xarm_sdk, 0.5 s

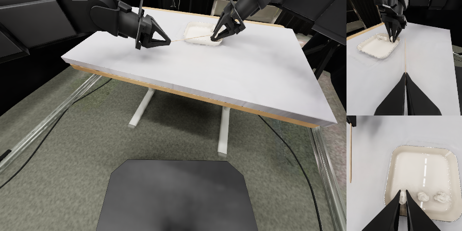R 689 -126 18, 7 60 -80, 99 -13 -1, 11. L 595 48 46, 16 -88 -44, -98 -18 1, 1. Base. Camera 219 24 226, 51 0 -86, 2 -100 1
right.set_servo_cartesian([689.0, -125.8, 17.9, -179.5, -37.0, 82.4])
right.set_gripper_position(90)
left.set_servo_cartesian([595.1, 48.0, 46.0, 179.3, -63.8, -78.9])
left.set_gripper_position(10)
base.move(0.0, 0.0, 0.0)

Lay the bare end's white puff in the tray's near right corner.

right.set_servo_cartesian([689.3, -125.2, 16.4, -179.6, -37.1, 82.5])
right.set_gripper_position(208)
left.set_servo_cartesian([595.1, 47.9, 46.1, 179.3, -63.8, -78.9])
left.set_gripper_position(0)
